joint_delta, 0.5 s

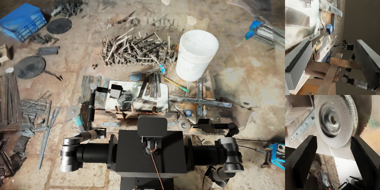R joints 89 -82 -52 -101 58 114 1, 316 -373 64, 23 71 -66, -23 -62 -75, 32. L joints -112 -91 91 -86 -75 93 -17, 544 160 184, 0 -96 -27, 0 -27 96, 40. Camera -158 24 1364, 51 2 -86, 2 -100 -1

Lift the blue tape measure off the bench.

R779594249621360653565543 L500500500500500500500499
